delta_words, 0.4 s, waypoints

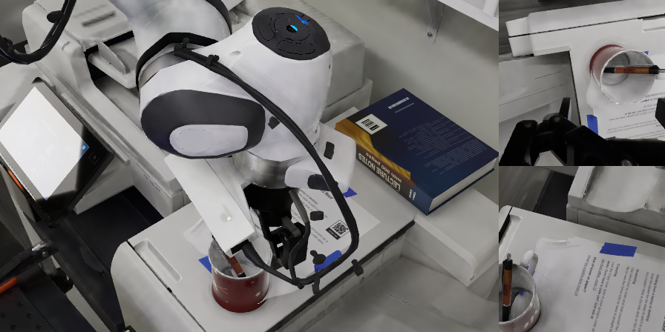R 13 646 499, -7 99 10, -51 -12 85, 87. Camera 832, 0 71 70, 100 0 0

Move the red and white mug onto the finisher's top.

R down 2 near 1 tipaway 0 close 1
